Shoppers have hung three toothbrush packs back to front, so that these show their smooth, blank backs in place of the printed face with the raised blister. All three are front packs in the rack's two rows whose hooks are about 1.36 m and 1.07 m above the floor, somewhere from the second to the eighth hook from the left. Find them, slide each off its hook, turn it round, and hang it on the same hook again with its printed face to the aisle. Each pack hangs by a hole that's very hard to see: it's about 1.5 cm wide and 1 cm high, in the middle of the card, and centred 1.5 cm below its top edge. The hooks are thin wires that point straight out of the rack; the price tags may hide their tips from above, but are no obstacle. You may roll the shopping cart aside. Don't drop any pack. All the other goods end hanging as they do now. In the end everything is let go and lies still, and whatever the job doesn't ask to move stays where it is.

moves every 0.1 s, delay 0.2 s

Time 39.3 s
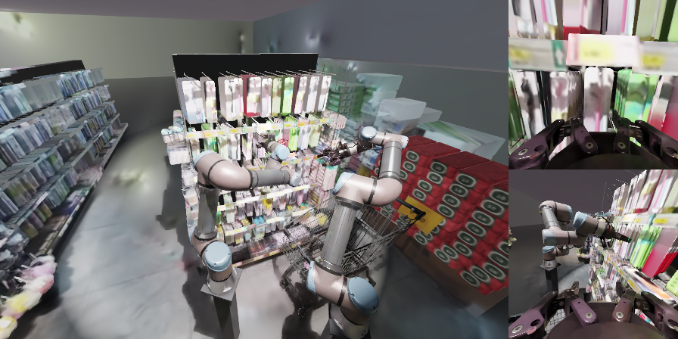C532 R606652512409541498492487599079 L520639554470523592595498532064

L549518471497500499515
L564527488495500499515
L577536505494500499507
L586542517493500499500
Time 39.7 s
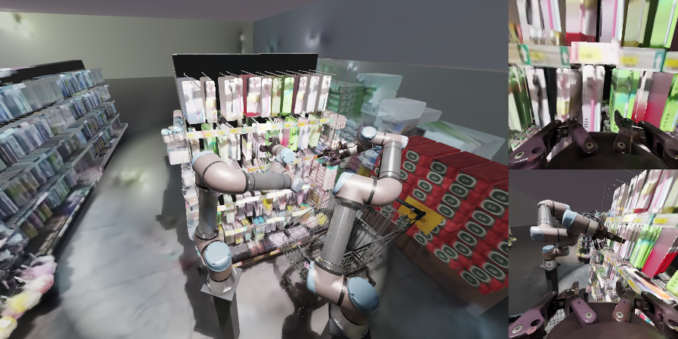C532 R606652512409541498492487599079 L527641545470524592595498532075

L591546524492500499500
L593548527492500499500
L583543525492500499500
L573538523493500499500
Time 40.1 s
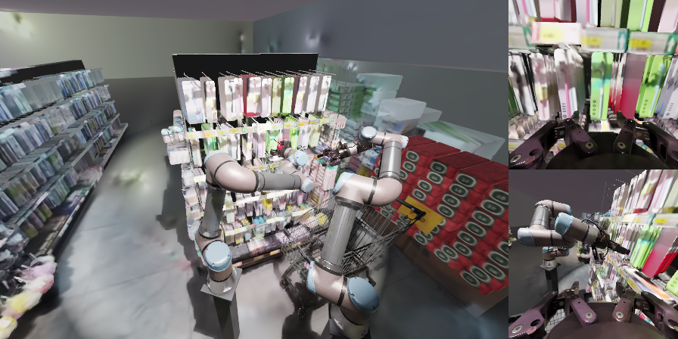C532 R606652512409541498492487599079 L547650547470530591595499532078

L551527516495500499500
L534518510497500499500
L519510505
L510505502
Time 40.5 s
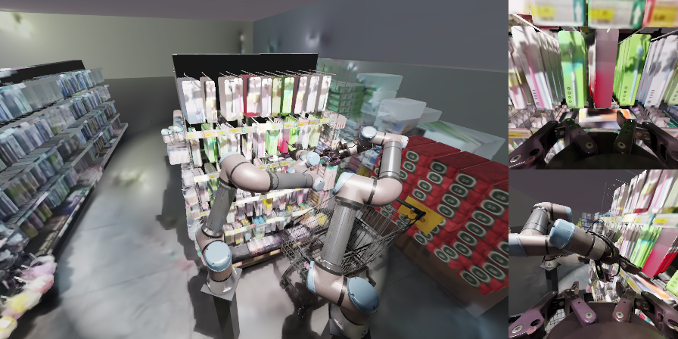C532 R606652512409541498492487599079 L566660553470535589595500532078

L505502501
L503501500
hold
hold
